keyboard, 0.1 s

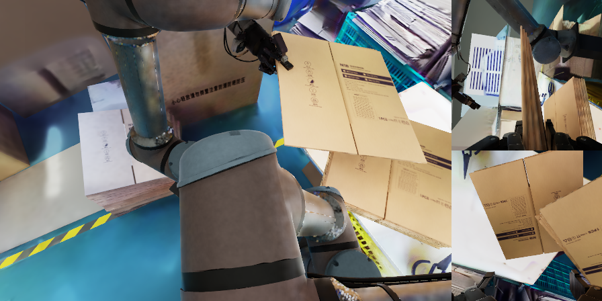R 555 312 206, 32 87 38, -79 3 61, 88. L 185 474 511, 60 15 -79, -18 98 5, 30. Camera 756, 0 90 44, 100 0 0

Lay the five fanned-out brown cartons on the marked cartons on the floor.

L> a28 r11 s5 q2 j1 x30
